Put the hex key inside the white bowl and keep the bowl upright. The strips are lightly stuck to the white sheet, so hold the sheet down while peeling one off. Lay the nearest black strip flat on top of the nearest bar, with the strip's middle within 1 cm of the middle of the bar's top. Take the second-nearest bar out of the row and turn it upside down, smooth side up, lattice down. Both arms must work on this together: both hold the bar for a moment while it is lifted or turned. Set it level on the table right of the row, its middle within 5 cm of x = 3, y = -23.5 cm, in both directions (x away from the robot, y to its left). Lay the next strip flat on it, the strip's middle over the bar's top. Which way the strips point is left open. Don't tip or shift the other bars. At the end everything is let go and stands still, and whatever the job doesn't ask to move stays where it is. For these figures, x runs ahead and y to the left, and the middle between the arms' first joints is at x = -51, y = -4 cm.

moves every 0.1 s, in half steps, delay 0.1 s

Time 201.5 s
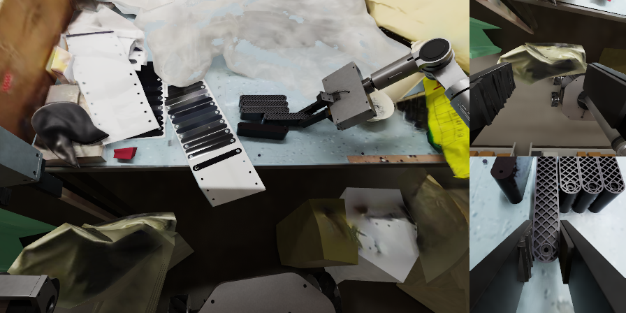C564 R551630342436576496493500600021e627577279 L420601278506600502598494520072e421585240

R502428502 L611490542486488456500
R505418495509496511500 L629486548485488451493
R510416485517492521500 L634486549485488447493e554486530
R515440482528488528500 L638486550483486445495e544490518
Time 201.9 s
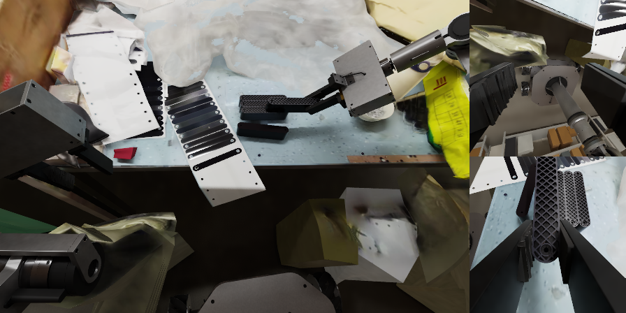C564 R551614341431573498491494599021e629578278 L443599286537593494589466530067e433582248

R515464480535484537500 L633486547483488449500
R519476476533484539500 L635484547483488447495
R519480476533486537500 L632484549483486447500
R517476478535486539500 L633486547483486447495
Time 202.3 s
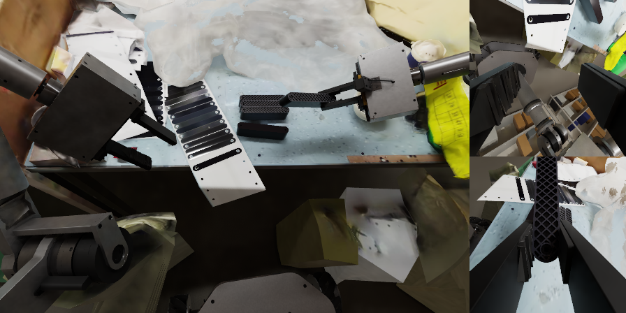C564 R554605337414551505484465592021e636586268 L473596297572569490565439544060e444581250

R517478476533484539500 L631486545483488447500e534506489
R515474480533484539500 L632486549483488447500e528506488
R517476482533484537500 L629488546483488449500
R512480486524490530500 L631486545483488449494
